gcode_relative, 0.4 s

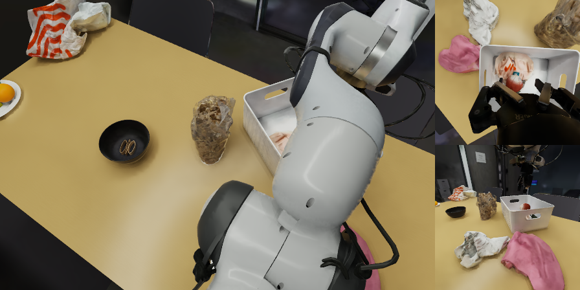R 683 -56 234, -18 15 -97, 61 79 1, 88. Camera 157 -4 849, 47 23 -85, 44 -90 0

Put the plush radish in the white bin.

G91 G1 X-0.4 Y0.0 Z-1.0 A-0.2 B0.2 C0.1 S87.7
